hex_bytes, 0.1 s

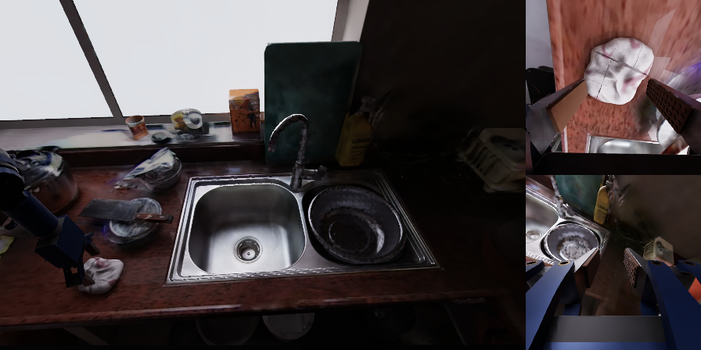R 504 303 305, -1 65 76, 88 -36 32, 33. L -448 624 312, 0 100 5, -27 -5 96, 74. Base. Camera 674, 0 68 73, 100 1 0

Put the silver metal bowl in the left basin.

80080080080080080089B8028027B6800800800000800800800
